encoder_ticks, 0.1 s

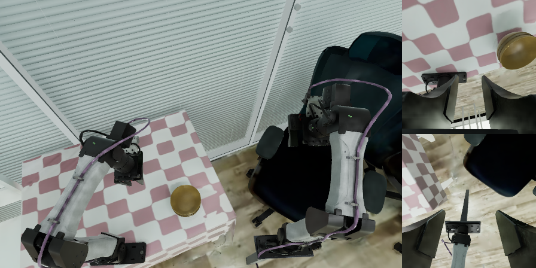R joints -12 86 110 -87 -6 -10, 278 -357 296, 45 0 -89, -1 -100 -1, 87. L joints -18 79 81 -82 3 -20, 205 222 200, 16 -10 -98, 2 -99 11, 40. Camera -99 1 953, 55 -2 -84, -4 -100 -1
1912,3031,3296,1057,1982,1936,87,1843,2944,2969,1119,2077,1818,40

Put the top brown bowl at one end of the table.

1912,3031,3296,1057,1982,1936,87,1712,2943,2872,1202,2122,1609,40
